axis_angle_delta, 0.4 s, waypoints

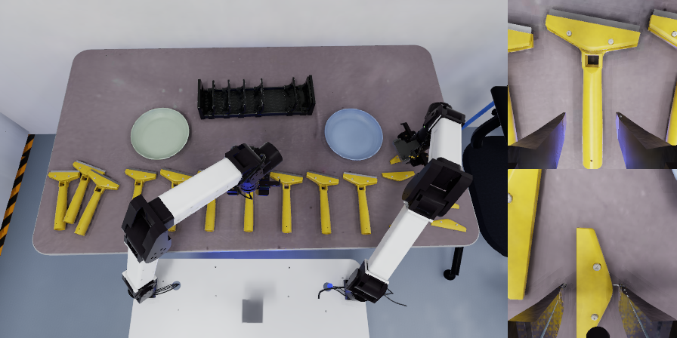R 421 -514 12, -1 0 -100, 96 29 -1, 43. L 268 9 97, 6 0 -100, -1 -100 0, 41. Camera 11 -6 964, 35 0 -94, 1 -100 0

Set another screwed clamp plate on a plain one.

right position: 0.1 -0.1 -0.6; rotation: -0.09 -0.58 -0.81 0.6; gripper: 3.6
left position: 0.0 0.0 0.0; gripper: 4.2
